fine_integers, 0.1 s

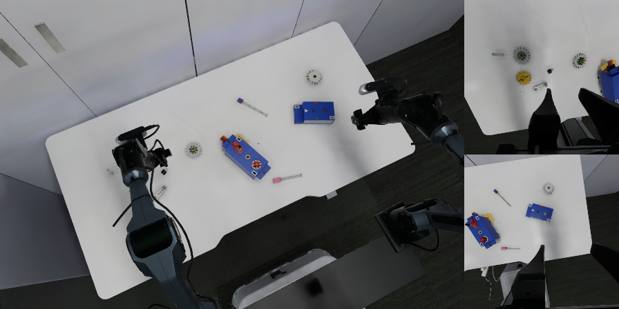R 301 -344 277, 31 -5 -95, -12 -99 2, 84. L 456 275 165, 7 -11 -99, -5 -99 11, 52. Camera 132 192 1229, 23 -13 -96, -43 -90 2
30090,-34406,27703,30615,-1723,4904,8427,45650,27481,16456,30294,-671,1103,5172

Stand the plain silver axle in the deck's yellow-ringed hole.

30081,-34407,27700,30607,-1719,4909,8518,47882,31373,15817,30254,-2200,2106,5164
